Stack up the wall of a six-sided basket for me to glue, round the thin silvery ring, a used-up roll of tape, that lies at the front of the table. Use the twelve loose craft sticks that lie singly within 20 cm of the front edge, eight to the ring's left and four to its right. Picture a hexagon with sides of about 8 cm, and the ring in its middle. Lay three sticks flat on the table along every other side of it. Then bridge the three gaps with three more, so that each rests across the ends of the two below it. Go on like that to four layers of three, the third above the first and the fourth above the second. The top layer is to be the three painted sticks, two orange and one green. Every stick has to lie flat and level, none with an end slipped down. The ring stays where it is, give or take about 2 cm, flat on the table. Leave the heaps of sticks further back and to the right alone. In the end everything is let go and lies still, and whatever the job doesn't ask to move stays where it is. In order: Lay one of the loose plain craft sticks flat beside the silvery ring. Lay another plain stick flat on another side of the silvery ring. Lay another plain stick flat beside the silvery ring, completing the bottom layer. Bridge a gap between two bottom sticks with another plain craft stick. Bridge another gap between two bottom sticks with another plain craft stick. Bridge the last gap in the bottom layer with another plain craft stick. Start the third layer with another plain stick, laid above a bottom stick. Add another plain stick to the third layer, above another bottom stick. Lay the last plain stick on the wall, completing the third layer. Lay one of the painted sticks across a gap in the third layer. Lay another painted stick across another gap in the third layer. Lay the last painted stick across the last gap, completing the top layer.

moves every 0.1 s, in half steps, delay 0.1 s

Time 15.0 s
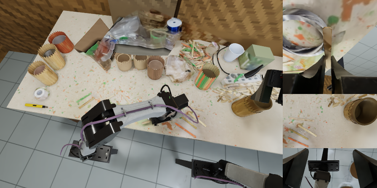C567 R611613295509587549598500482087 L518681287500600500522500403010

L522478476498506502491
L502484487
L491492496
L489498496
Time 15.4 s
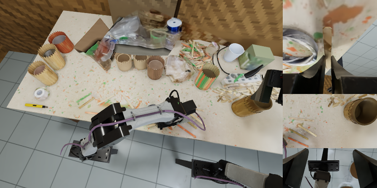C567 R611613295509587549598500482087 L522682284499600500519500402010

L489502496
L489506498
L491508497
L493508497
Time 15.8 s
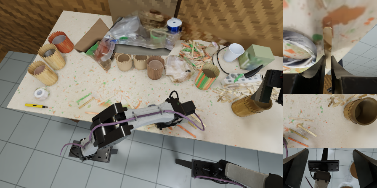C567 R611613295509587549598500482087 L521685284498600500519500402010

L496506499
L496502499
L496496499
L494492499
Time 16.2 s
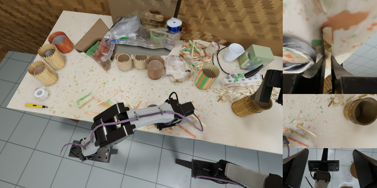C567 R611613295509587549598500482087 L521687284498600500519500402010

L493488497
L493488497
L491488497
L491488497
L491488497
L491490497
L491490497
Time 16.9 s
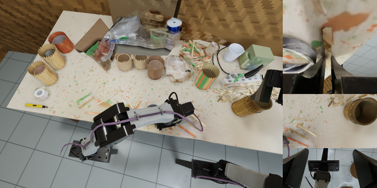C567 R611613295509587549598500482087 L521687284499600500519500402010

L493490497
L498490500
L500490500
L500490500
